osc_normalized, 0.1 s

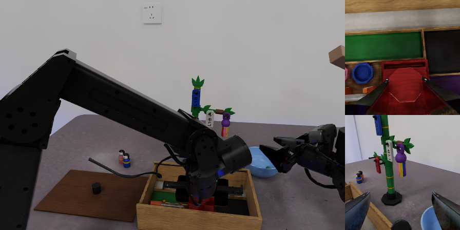R 389 -192 171, 64 77 -4, 77 -64 -5, 75. L 262 -19 71, 49 -1 -87, 0 -100 1, 38. Camera -195 -17 478, 92 14 -38, 15 -99 0

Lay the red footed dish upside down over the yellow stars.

[0.000, 0.000, 0.000, 0.000, 0.000, 0.000, -0.73, -0.006, 0.004, 0.023, 0.000, 0.006, 0.000, 0.41]
